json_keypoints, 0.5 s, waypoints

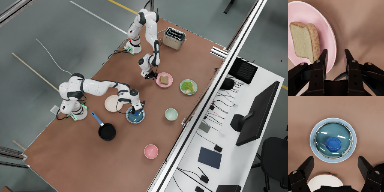R 510 -222 186, 4 -2 -100, 26 -96 3, 88. L 447 257 58, 38 23 -90, -76 -47 -44, 33. Camera 926 -750 1895, -23 37 -90, 84 55 2
{"right": {"points": [506.1, -218.8, 305.4, 496.4, -169.8, 183.8, 524.5, -273.5, 187.3]}, "left": {"points": [400.7, 230.2, 165.3, 426.6, 244.9, 46.1, 466.7, 269.8, 69.5]}}

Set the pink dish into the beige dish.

{"right": {"points": [503.2, -218.1, 303.9, 488.5, -166.2, 184.0, 517.2, -269.9, 183.8]}, "left": {"points": [397.4, 233.0, 166.4, 423.8, 249.4, 47.5, 464.1, 273.9, 71.7]}}
